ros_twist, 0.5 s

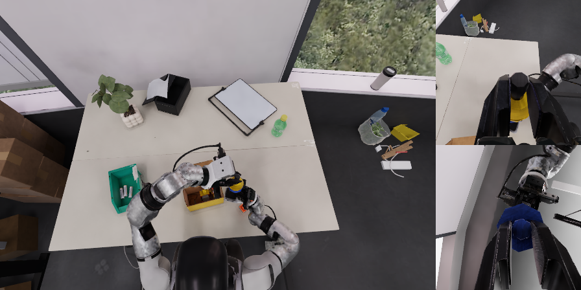R 256 -94 287, 14 51 85, -97 24 2, 17. L 256 -94 383, 10 -83 -55, -99 -13 2, 15. Camera 69 -32 1002, 43 -1 -90, -2 -100 0

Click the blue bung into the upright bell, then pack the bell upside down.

right_twist: {linear: {x: 0.001, y: 0.001, z: 0.005}, angular: {x: 0.00, y: 0.00, z: 0.00}}
right_gripper: {position: 0.000}
left_twist: {linear: {x: -0.001, y: -0.001, z: 0.000}, angular: {x: 0.00, y: 0.00, z: 0.00}}
left_gripper: {position: 0.000}
